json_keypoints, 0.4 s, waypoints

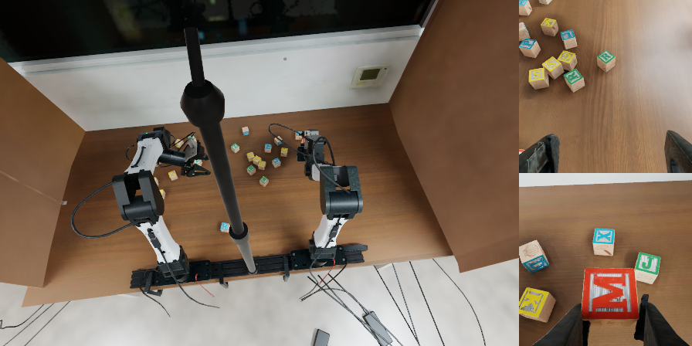R 454 -285 115, 84 -4 -53, -6 -100 -2, 29. L 352 132 195, 1 -83 -56, -100 -1 0, 60. Camera -182 -36 1009, 51 -3 -86, -10 -99 -3
{"right": {"points": [352.7, -280.2, 179.1, 455.6, -261.0, 115.5, 452.5, -309.8, 114.6]}, "left": {"points": [351.0, 231.4, 262.0, 311.8, 131.6, 195.0, 391.5, 132.3, 194.7]}}

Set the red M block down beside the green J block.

{"right": {"points": [353.8, -274.5, 136.3, 449.5, -297.4, 66.8, 443.0, -316.3, 66.9]}, "left": {"points": [351.0, 231.4, 262.0, 311.7, 131.6, 195.0, 391.6, 132.3, 194.7]}}
